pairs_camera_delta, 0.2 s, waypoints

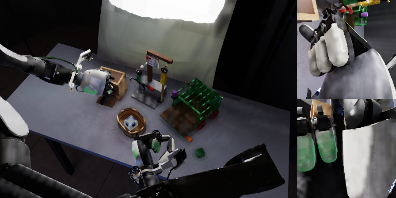R 72 135 849, 72 -29 63, 65 58 -48, 0, tips 31 84 72, 35 62 76, 26 77 6, 42 73 -5, 58 70 -17. L -182 -57 1052, 15 28 95, 94 27 -23, 37, tips 18 -100 73, 21 -41 88, 10 -74 11, 26 -74 1, 43 -74 -10. Camera 880, 0 -63 -77

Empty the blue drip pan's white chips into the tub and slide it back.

R: position x=+1 y=+3 z=+1 rotation rx=+0.3 ry=-0.1 rz=-0.2 thumb thumb_x=+0 thumb_y=+0 thumb_z=+0 | L: position x=+1 y=-2 z=-1 rotation rx=+0.3 ry=-0.2 rz=-0.5 grip=+8 index index_x=+0 index_y=-1 index_z=+0
